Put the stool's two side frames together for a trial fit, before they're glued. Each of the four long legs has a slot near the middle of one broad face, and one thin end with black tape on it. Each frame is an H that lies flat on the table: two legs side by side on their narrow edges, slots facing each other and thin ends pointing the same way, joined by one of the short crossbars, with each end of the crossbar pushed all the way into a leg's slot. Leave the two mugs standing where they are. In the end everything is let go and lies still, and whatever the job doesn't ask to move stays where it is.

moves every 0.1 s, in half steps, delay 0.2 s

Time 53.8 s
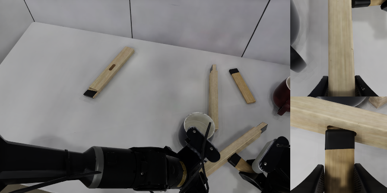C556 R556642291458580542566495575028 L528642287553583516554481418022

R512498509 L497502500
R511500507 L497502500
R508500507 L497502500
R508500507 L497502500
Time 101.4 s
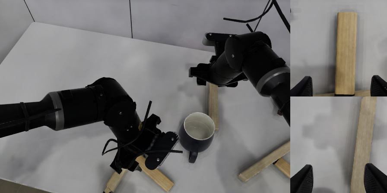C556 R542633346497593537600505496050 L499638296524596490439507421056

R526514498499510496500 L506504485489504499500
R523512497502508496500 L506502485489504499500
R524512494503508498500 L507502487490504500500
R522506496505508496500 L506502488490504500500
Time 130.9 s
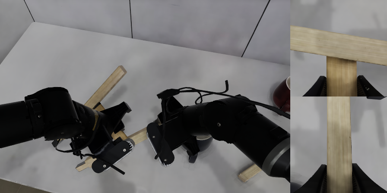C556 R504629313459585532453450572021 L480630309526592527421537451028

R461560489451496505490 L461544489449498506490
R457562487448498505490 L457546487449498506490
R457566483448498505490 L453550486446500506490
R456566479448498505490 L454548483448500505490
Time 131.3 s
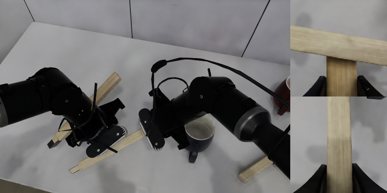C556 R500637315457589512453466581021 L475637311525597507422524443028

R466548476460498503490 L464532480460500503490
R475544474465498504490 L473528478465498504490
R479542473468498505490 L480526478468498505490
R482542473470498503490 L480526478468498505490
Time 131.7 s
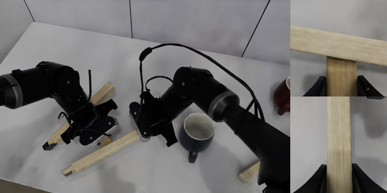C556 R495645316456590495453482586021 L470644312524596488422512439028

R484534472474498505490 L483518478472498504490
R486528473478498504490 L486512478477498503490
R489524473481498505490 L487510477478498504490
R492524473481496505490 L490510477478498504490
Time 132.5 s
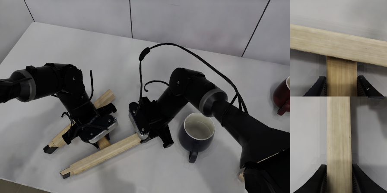C556 R493653316454587483454494589021 L468651312523595477422504438028

R492518476487496503490 L487508477481498505490
R492514476488496501490 L487506477482498503490
R492512476490496503490 L487504477484498505490
R492512476490496503490 L487504477484498505490
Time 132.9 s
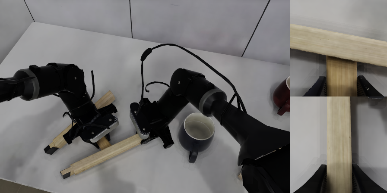C556 R494655316453586481454495589021 L469652312523594475422502437028

R492512476491496502490 L488504474484498505490
R492512476491496502490 L488504474484498505490
R492510476491496502490 L487504477484498505490
R493510478491496502490 L487504477485498504490
R493510478491496502490 L487502477486500505490
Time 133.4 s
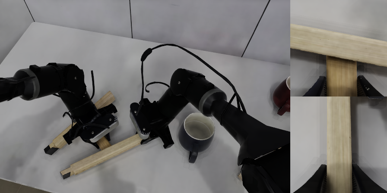C556 R493655316453586481454495589021 L469652312523594474422502437028

R494510479490498500490 L490502480488500504490
R495510481492498499490 L490502480491500505490
R496508485493498501490 L492502486492500503490
R497508487494500499490 L493502488494500502490
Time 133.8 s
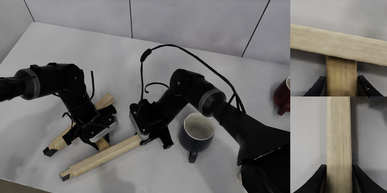C556 R493655315453586479453495588021 L468652311523593472423500437028

R499508488494500499490 L494500489
R499508488 L495502491
R500508490 L495500494
R502508493 L496500495
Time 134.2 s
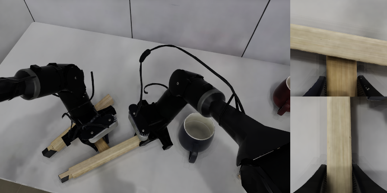C556 R492655314453585478453496588021 L468652310522593470423498437028

R502508493 L498500497
R504508495
R502508496
R502508496496500498528 L497500500500500500528
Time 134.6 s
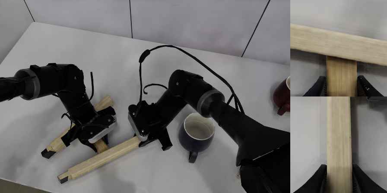C556 R492655313452585478453496588021 L467652310522593469423497437028

R502506496496500498528 L497500500500500500528
R505506496497500500522 L493500508500500500523
R509498495502494499500 L492498526507500499505
R510482497506492501500 L490490533510500497500
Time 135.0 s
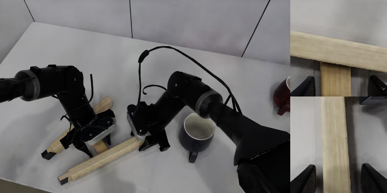C556 R491657314451584478456498590045 L467653307521592466423495437052

R508470497508494501500 L488478540512500496500
R506442498515494503460 L489450539519502492460
R507418499522496506460 L493426536527502489460
R509416488525504506467 L492422549532500493460
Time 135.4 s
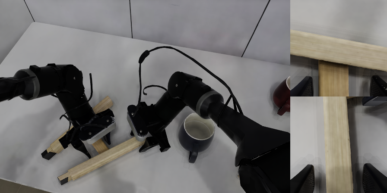C556 R491655313451584478456497590041 L466651308522591465423494436048

R509422473526512505479 L492432565533496500478
R492440453527522502479 L485454588533490510495
R473452442528528501479 L479470600533484517500
R470466452524524502490 L477480588528484516500
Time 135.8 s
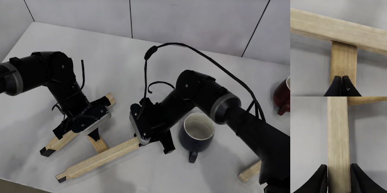C556 R492643308448585490461486591022 L466641314524594477424504435000

R463478463525526503490 L462488585524480514500
R455484469526530505490 L447490589525476513500
R462484481524528504490 L448490580523478510500
R465486484523522507490 L437500582527478509500
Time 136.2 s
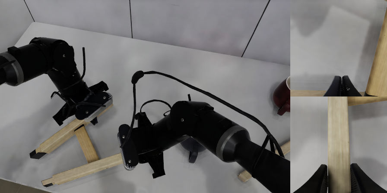C556 R487642299449586505473479594022 L463639322519597486429503430000

R470488488526520510490 L426510580532478508500
R474486490525514509490 L430510577533480507500
R482500493516510505490 L435530576529484508500
R492516499510506500490 L435550576524486512500
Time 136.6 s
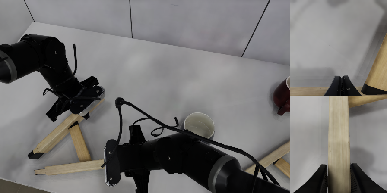C556 R481645296449583523491469595022 L457640326517598491436504423000

R497534502504500495490 L443566570517490515500
R502548506499496488490 L448576563511492517500
R505538504500492487490 L451562558512494516500
R499524508503488488490 L459546545514496515500
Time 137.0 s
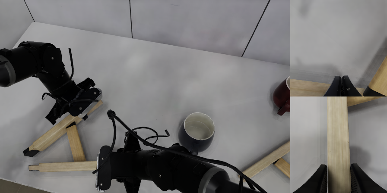C556 R478648296449582526499469595022 L456645328517598492439504421000

R494516515506484488490 L466534534514496515500
R489512521507484489490 L476528524513498513500
R488512524507486489490 L484524515513498510500
R493510521508488491490 L491516515513500507500
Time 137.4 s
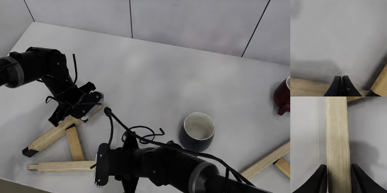C556 R477652298451584524499471596022 L454651328513599491441501420000

R495510519507488492490 L497508515512500506500
R495512516504490492490 L502500516512502503500
R493510518504492492490 L507496515514502502500
R495512516502494493490 L508496514513502500500
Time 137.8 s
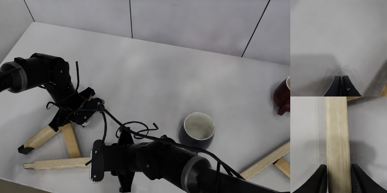C556 R475652300451583525496469595022 L453654327510599492441499419000

R497510515502494493490 L508492514513502500500
R497510515501496494490 L508490517514502499500
R500512513501496494490 L506490521514502499500
R503512508501496494490 L501488524514502499500
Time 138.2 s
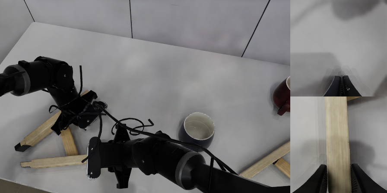C556 R473652302451584525494468595022 L454655325509599491441498419000

R505510506501496494490 L501488527514502499500
R506512505501496494490 L499488528514502499500
R506512505501496494490 L499488528516502498500
R506512505501496494490 L499488528516502498500
R506510505501498494490 L501490524512502499500
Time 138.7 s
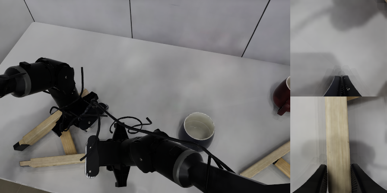C556 R472652303451584525494468595022 L455655324509599491441498419000

R508510504501498494490 L499494516507500499500
R508510504501498494490 L500496510
R507510499 L501496507
R507510499 L499496506
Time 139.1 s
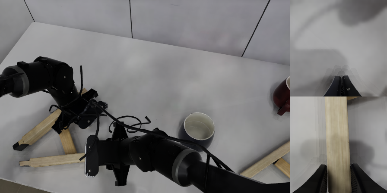C556 R472652303451584525493467594022 L455654326509600496440502420000

R507510499 L501498504
R506510498
R506508498
R506508498
